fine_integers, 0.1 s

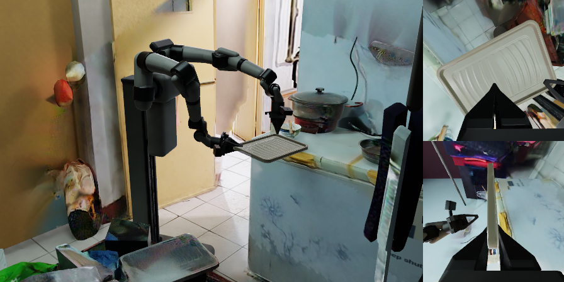R 410 -71 73, 99 12 -10, -10 -1 -99, 14. L 560 13 138, 9 -29 -95, -82 -57 10, 0. Camera 870 -1716 726, -32 88 -34, 94 34 0
41004,-7137,7278,-13417,11872,-10680,1378,55999,1256,13845,25829,-13218,3188,0

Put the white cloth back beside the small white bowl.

40988,-7149,7240,-13445,11870,-10678,0,55994,1283,13835,25841,-13231,3186,0
